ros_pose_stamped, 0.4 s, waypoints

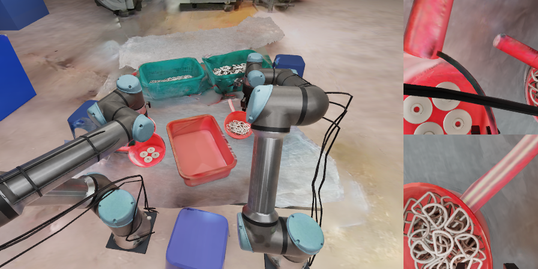R 723 -153 287, 1 -1 -100, 90 -43 2, 36. L 335 330 369, 16 9 -98, 88 45 18, 8. Camera -264 -16 1024, 70 9 -71, 13 -99 0
right_pose: {position: {x: 0.7235, y: -0.1526, z: 0.2868}, orientation: {x: 0.846, y: 0.533, z: 0.003, w: 0.007}}
right_gripper: {position: 0.0365}
left_pose: {position: {x: 0.3346, y: 0.3300, z: 0.3693}, orientation: {x: 0.520, y: 0.849, z: 0.079, w: 0.046}}
left_gripper: {position: 0.0082}

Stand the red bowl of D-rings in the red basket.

right_pose: {position: {x: 0.7267, y: -0.1508, z: 0.2393}, orientation: {x: 0.847, y: 0.532, z: 0.004, w: 0.007}}
left_pose: {position: {x: 0.3358, y: 0.3291, z: 0.3242}, orientation: {x: 0.519, y: 0.850, z: 0.077, w: 0.048}}
left_gripper: {position: 0.0003}
